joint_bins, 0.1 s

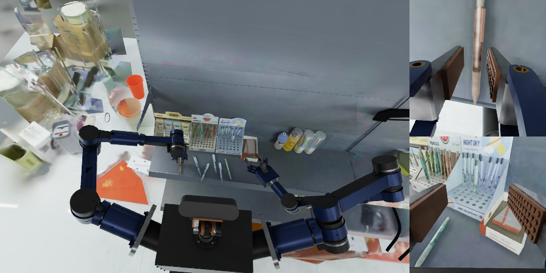R joints -45 22 -141 -44 59 116, 416 -216 148, 83 49 -26, 50 -87 -1, 59. L joints 1 60 -96 -87 74 -89, 421 173 36, 9 3 -100, 13 -99 -2, 24. Camera -187 9 1272, 54 2 -84, 8 -100 2

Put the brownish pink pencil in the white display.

128 128 128 128 128 128 203 130 129 128 131 127 127 86
